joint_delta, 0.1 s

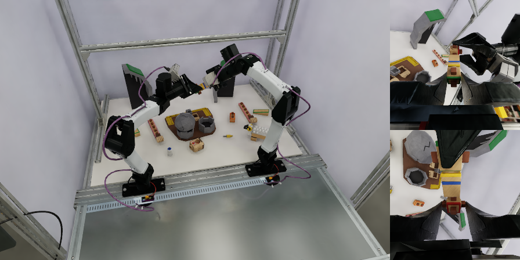R joints 32 86 101 -59 -16 -91, 335 -88 340, 46 61 -65, 57 36 74, 57. L joints -37 71 59 11 20 -42, 286 -6 340, 55 -83 -2, -61 -42 67, 31. Camera -687 178 999, 72 -13 -69, -18 -98 0

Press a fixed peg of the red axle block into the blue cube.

R502498493504487502460 L500500500500500500469
